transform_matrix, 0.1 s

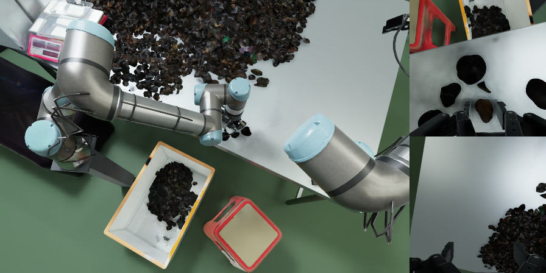R 375 -616 422, 47 2 -88, -2 100 1, 88. L 185 -126 17, -1 0 -100, 59 81 0, 43. Camera -234 -26 1009, 33 1 -94, 7 -100 1
right matrix: -0.881 -0.016 0.472 0.375 -0.010 1.000 0.015 -0.616 -0.472 0.009 -0.881 0.422; gripper: 0.088
left matrix: -0.808 0.590 -0.007 0.185 0.590 0.808 0.002 -0.126 0.007 -0.002 -1.000 0.017; gripper: 0.043

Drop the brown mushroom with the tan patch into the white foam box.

left gripper: 0.041
